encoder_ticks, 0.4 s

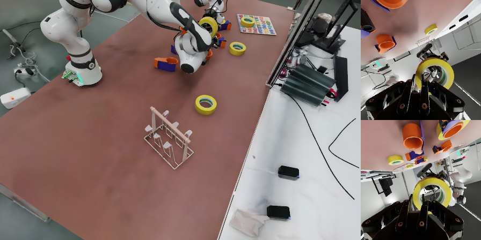R joints 1 39 23 -106 98 111 49, 562 -48 243, -2 100 0, -96 -2 27, 32. L joints -30 31 -3 -119 -119 106 0, 473 -7 232, 4 -100 0, 90 3 43, 21. Camera 851 -1134 873, -22 55 -80, 89 45 6
2056,2493,2312,839,3161,3313,2605,32,1708,2398,2010,694,697,3258,2043,21

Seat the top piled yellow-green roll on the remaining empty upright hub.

2059,2495,2313,844,3157,3314,2605,53,1705,2399,2013,698,700,3258,2031,0
